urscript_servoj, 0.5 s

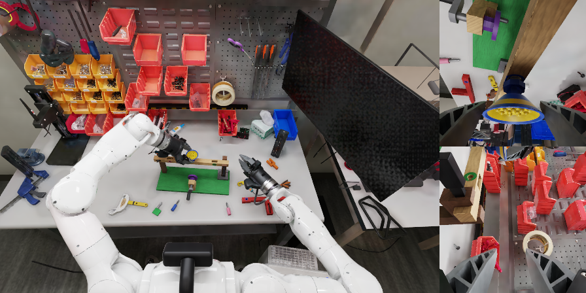R joints 28 4 -41 -120 -9 -11 -11, 511 -186 221, 78 62 0, 2 -3 100, 31. L joints -43 -59 48 -71 91 -21 60, 529 40 209, 15 -63 -76, 97 23 0, 58. Camera -81 -61 1046, 62 -2 -78, 0 -100 3
servoj([0.4902, 0.0641, -0.7120, -2.0888, -0.1612, -0.1940, -0.1871]) # right
rq_move(154) # right
servoj([-0.7527, -1.0355, 0.8458, -1.2461, 1.5813, -0.3587, 1.0404]) # left
rq_move(69) # left

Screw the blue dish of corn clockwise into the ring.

rq_move(155) # right
servoj([-0.5435, -1.2161, 0.8114, -0.7875, 1.6695, -0.0705, 1.4575]) # left
rq_move(77) # left
